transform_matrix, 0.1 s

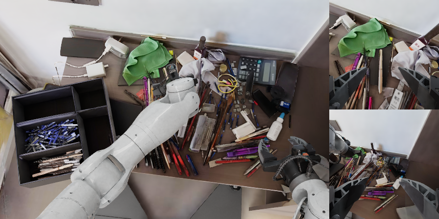R 353 -304 236, 78 23 -59, 27 -96 -2, 79. L 572 17 67, 54 18 -82, 38 -92 5, 79. Camera 104 -18 1148, 32 4 -95, 13 -99 0
right matrix: 0.568 0.269 0.777 0.353 0.142 -0.963 0.230 -0.304 0.810 -0.020 -0.586 0.236; gripper: 0.079
left matrix: 0.751 0.383 0.537 0.572 0.344 -0.922 0.177 0.017 0.563 0.052 -0.825 0.067; gripper: 0.079

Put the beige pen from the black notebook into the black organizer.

left matrix: 0.751 0.384 0.538 0.573 0.345 -0.922 0.176 0.019 0.563 0.053 -0.824 0.061; gripper: 0.038
